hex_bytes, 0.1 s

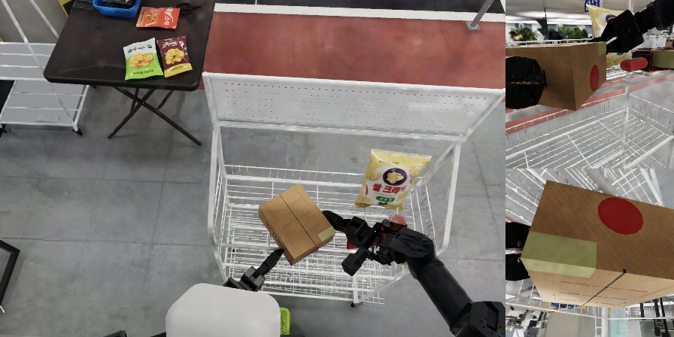R 228 1145 432, -65 49 58, -37 -87 32, 0. L 88 1143 307, 63 31 71, -21 95 -23, 0. Camera 1218, 0 88 47, 100 0 0

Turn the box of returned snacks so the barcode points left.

7F17FF83282B86C7C5FFF8377FB81E80180F805FFF
